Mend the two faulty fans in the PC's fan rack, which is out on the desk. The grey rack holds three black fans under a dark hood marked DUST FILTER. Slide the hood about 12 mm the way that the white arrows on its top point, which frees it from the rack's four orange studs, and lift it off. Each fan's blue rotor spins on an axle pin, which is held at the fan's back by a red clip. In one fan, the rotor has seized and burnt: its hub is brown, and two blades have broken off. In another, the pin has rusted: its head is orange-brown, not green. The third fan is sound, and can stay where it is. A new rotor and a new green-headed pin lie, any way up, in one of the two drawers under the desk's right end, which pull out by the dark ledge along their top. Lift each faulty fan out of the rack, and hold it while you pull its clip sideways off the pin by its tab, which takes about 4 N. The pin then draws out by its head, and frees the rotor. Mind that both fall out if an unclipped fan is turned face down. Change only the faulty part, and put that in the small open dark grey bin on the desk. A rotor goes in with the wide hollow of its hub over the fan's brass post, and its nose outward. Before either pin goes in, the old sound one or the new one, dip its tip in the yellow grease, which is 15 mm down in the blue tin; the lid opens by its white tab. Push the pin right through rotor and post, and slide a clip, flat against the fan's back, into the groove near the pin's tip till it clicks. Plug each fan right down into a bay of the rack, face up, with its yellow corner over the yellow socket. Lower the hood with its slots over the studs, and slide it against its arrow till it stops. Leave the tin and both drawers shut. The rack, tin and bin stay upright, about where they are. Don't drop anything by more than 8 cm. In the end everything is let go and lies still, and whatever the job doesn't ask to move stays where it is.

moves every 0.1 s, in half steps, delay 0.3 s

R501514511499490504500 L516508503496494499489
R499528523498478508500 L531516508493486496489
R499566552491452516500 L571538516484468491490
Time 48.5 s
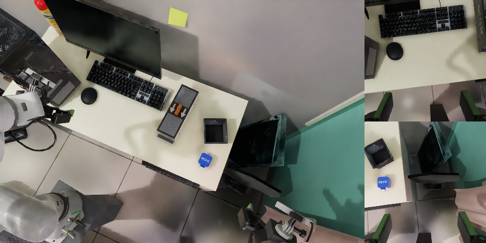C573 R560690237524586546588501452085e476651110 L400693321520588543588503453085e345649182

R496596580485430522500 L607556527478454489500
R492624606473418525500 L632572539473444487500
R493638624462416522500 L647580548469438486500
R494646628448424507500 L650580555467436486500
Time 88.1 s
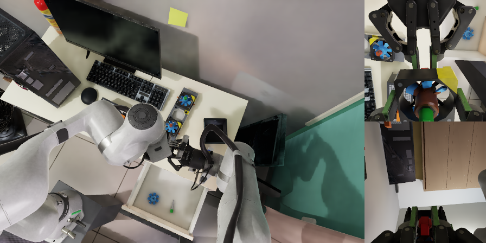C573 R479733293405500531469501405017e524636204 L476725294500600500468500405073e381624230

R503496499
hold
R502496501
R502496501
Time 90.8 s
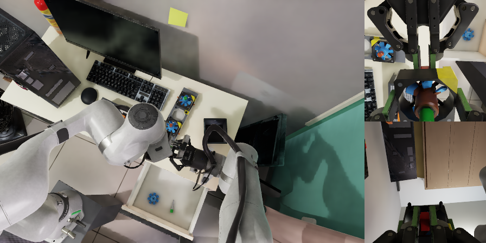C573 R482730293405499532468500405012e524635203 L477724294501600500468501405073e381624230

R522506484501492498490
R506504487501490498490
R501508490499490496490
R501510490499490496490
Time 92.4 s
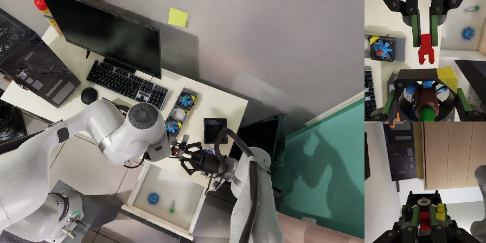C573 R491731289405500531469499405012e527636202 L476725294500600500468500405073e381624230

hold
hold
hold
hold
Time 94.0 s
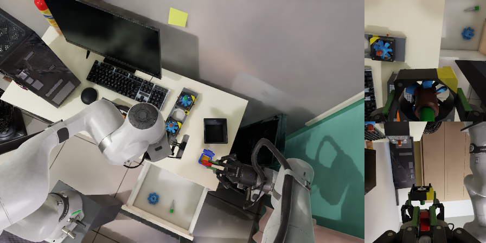C573 R527732275406519529471499404012e532635195 L477725294500600500468500405073e381624230

R606438434477506411490 L553670479497508503490
R608444435477506413490 L562690475493510502490
R597454442479504420490 L568694475489510501490
R587460449481504427490 L571690474490510499490
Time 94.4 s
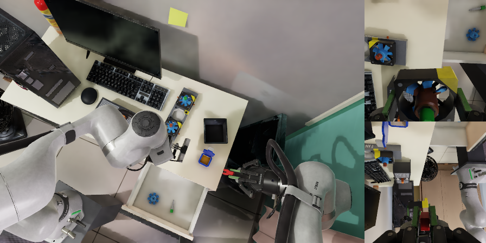C573 R549723264427566520471498404012e520626179 L479737293500600504467504406073e385625237

R569470461485504439490 L566674476490508499490
R556476467487502448490 L560654481490506499490
R537486474491502462490 L549626490492502500490
R523492480494502473490 L539604497
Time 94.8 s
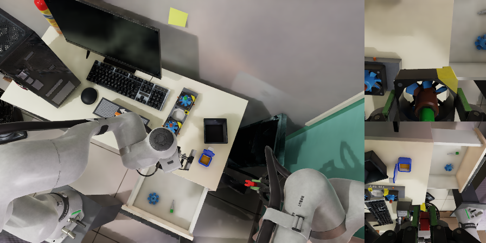C573 R565716255458590511470498405012e511624168 L486764290499600504462503408073e394630256

R509498486499502483490 L529578503
R501500490501504490490 L522560503
R497502491500504492490 L518546503
R497502491502504492490 L516538503
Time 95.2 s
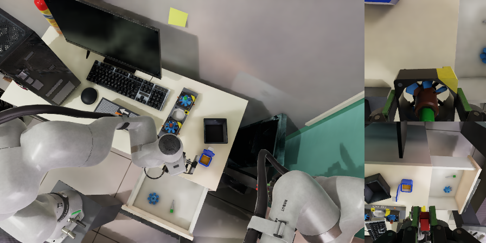C573 R571713253472596507470498404012e508623165 L490780288499600501461500408073e403638269

R494500492502502492490 L516528503
R494500492502502494490 L515522500
R492500491 L515516500
R494498492 L515514500
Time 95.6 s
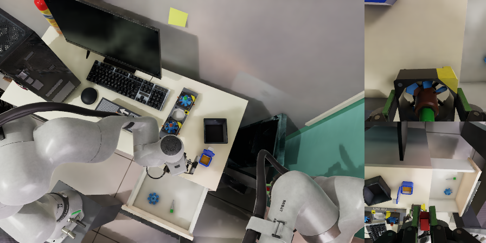C573 R571714253473596507470499405012e507623165 L490785289499600501461500408073e406641272

R497500495 L513514500
L513516500
L511514499
R503502503 L509512499
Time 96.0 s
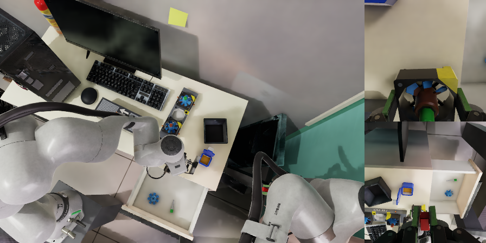C573 R570714252475596508469500405012e505623163 L490785289500600501461500408073e407641272

R503502503 L506508500
R503500503 L504502501
R503500503
R503500503 L497496501
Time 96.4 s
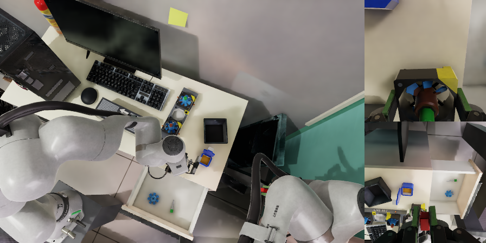C573 R570714251475597508469500405012e504623163 L492787289500600500461500408073e408643273

R503500503 L496496501
R503500503 L496496501
R503500503 L496496501
R503500503 L496496501
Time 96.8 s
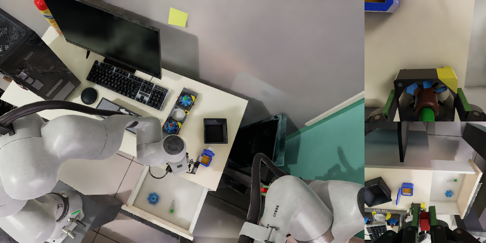C573 R570714251475597508469500405012e504623163 L492787289500600500461500408073e408643274

R503500503 L496496499
R503500503 L496496501
R503500503 L496496501
L496496499
L496496499
L496496501
L496496499
L496496499
L494498498
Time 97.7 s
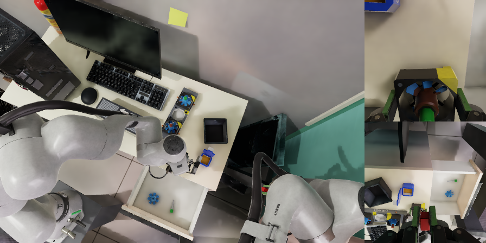C573 R571714252475597508469500405012e505623163 L492787289500600500461500408073e408643274

L494500498
L494500498
L496500499
hold
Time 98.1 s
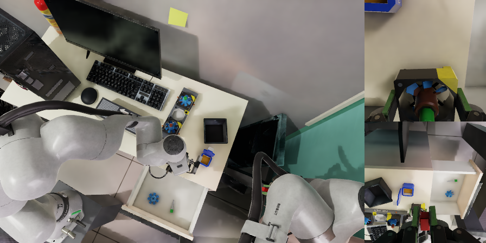C573 R571714252475597508469500405012e505623163 L492787289500600500461500408073e408643274

hold
hold
L500500500500500500514
L500500500500500500513
L500500500500500500513
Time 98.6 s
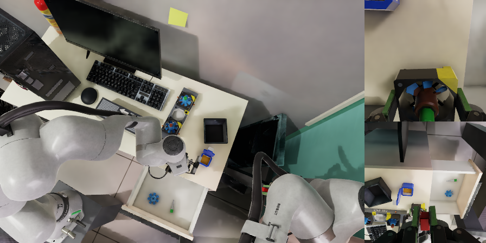C573 R571714252475596508469500405012e505623163 L492787289500600500461500408073e408643274

L500500500500500500509
L498486499
L498472499
L496466499
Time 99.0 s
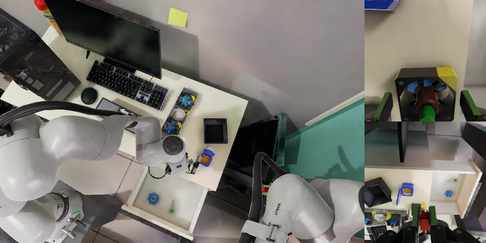C573 R571714252475596508469500405012e505623163 L492786289500600501461500408085e408642273

L495464496
L492474491
L492484491495500503500
L492494491493502502500
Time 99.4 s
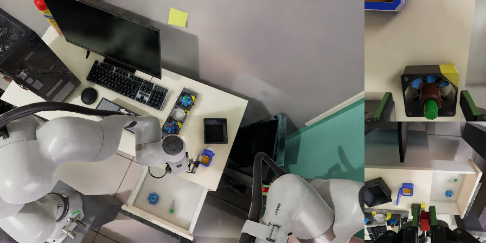C573 R571714252475596508469500405012e505623163 L492783290501600503461503408085e407641272

L494500492493502502500
L494500492491502501500
L497500491493502502500
L498500493494502500500
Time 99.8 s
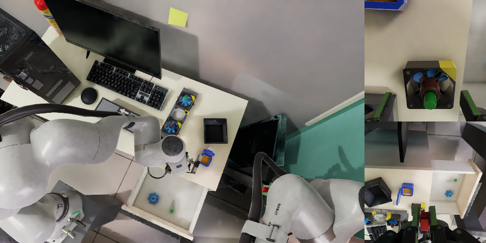C573 R571714252475596508469500405012e505623163 L492781290500600503462503408085e405639270

hold
hold
hold
hold
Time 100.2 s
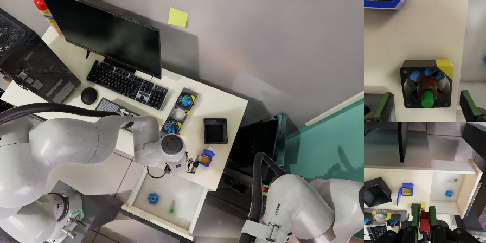C573 R571714252475596508469500405012e505623163 L491781289500600501461501408085e405639271

hold
hold
hold
hold
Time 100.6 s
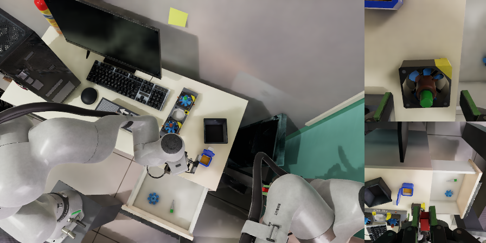C573 R571714252475596508469500405012e505623163 L491781289500600500461500408085e404639271

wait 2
L502502501500500500460
L502502501500500500460
L502502501500500500460
L502502501500500500460
L502502501500500500460
L502502501500500500460
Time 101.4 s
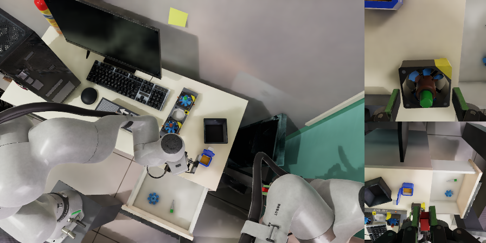C573 R571713252475596508469500405012e505623163 L491781289500600500461500408052e405639271

L504500501500500500468
L504500501500500500472
L504500501500500500472
L504500501500500500472
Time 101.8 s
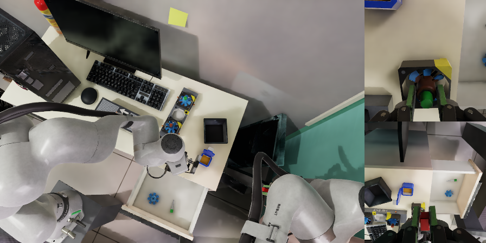C573 R571713252475596508469500405012e505623163 L491781289500600500461500408027e405639271

L502496501
L500490500
L498480499
L498472499
L497460501
L494448505
L494438506
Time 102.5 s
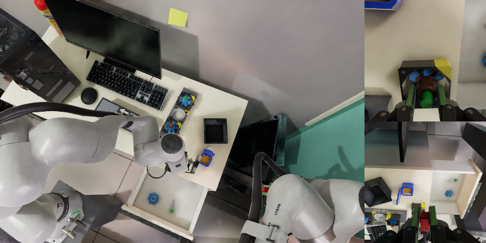C573 R571713252475596508469500405012e505623163 L491781288500600499461499408027e404639271

L491430508
L491426508
L491424508
L491434510
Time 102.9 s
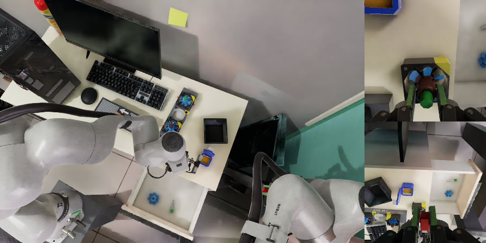C573 R571713252475596508469500405012e505623163 L492777288501600498461498408027e403638269

L491446510
L489462507
L489474507
L490482505
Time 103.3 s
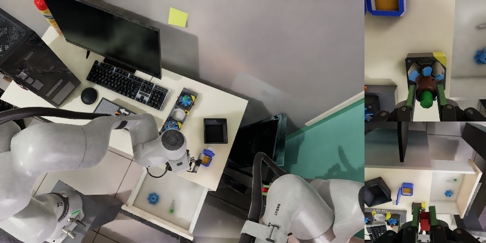C573 R571714252475596508469500405012e505623163 L493768288501600499461499408027e400635265

L490484505
L490484505
L490484505
L492484506
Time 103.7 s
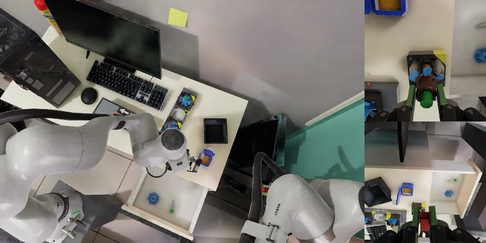C573 R571714252475596508469500405012e505623163 L493767288500600499461499408027e399634264

L492488504
L493492502
L494498498
L494502498
L495506496
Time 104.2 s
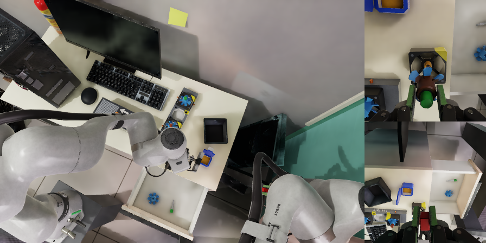C573 R571714252475596508469500405012e505623163 L492765289500600500461500408027e398633263

L496504499
hold
hold
hold
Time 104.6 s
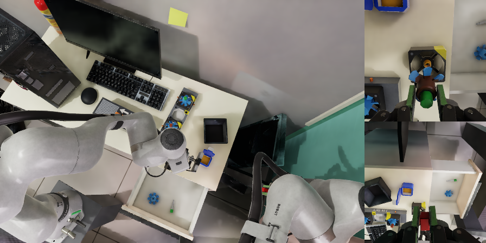C573 R571714252475596508469500405012e505623163 L492765289500600500461500408027e398633262

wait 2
L502480501
L502460501
L516414509500496500490
L525376520501494503490
L566388550503484503490
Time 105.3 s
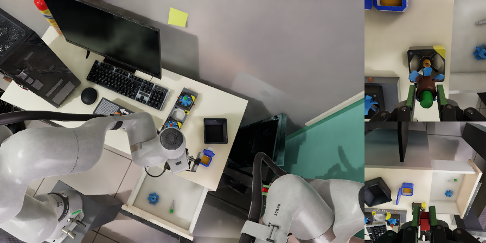C573 R571714252475596508469500405012e505623163 L492763289501600499461499408027e397632260

L608416577501474503490
L641462594499466502490
L662502607497462503490
L674534615492458504490
